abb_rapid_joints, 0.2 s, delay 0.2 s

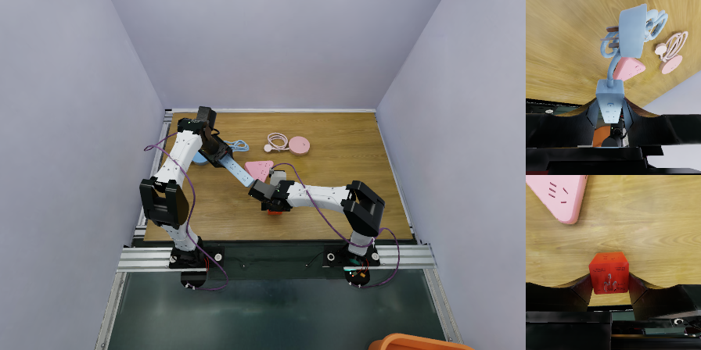R joints 64 103 70 -44 28 63, 203 -8 46, 49 -4 -87, -4 -100 2, 62. L joints -12 98 92 -67 8 -56, 340 188 171, 24 -21 -95, 66 -68 32, 42. Camera -162 59 955, 49 -2 -87, -1 -100 1
T_ROB_R: MoveAbsJ [63.8,103.2,70.4,-44.4,27.6,63.0], vmax, fine, tool0;
T_ROB_R: g_MoveTo 61.6;
T_ROB_L: MoveAbsJ [-12.1,98.0,91.9,-67.3,8.3,-56.1], vmax, fine, tool0;
T_ROB_L: g_MoveTo 41.8;

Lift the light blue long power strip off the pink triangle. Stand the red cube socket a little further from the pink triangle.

T_ROB_R: MoveAbsJ [64.4,103.9,70.3,-43.2,27.9,63.6], vmax, fine, tool0;
T_ROB_R: g_MoveTo 78.7;
T_ROB_L: MoveAbsJ [-11.5,94.5,94.2,-66.5,10.4,-57.8], vmax, fine, tool0;
T_ROB_L: g_MoveTo 0.0;
